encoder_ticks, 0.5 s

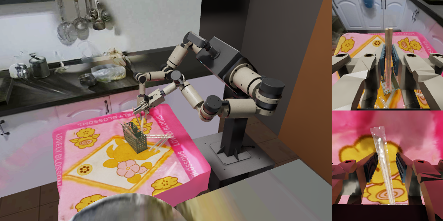R joints -8 91 84 -62 11 93 122, 490 -243 16, 7 15 -99, -90 43 0, 31. L joints -51 100 152 63 -32 -85 121, 608 73 312, 84 -11 -53, -10 -99 6, 10. Camera 851 1239 1125, -29 -77 -56, -94 35 0
1959,3086,3000,1347,2170,3105,3439,31,1464,3181,3780,2770,1684,1081,3430,10

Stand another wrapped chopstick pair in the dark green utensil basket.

1971,3078,2992,1366,2186,3101,3379,7,1616,3185,3804,2770,1809,1163,3404,6
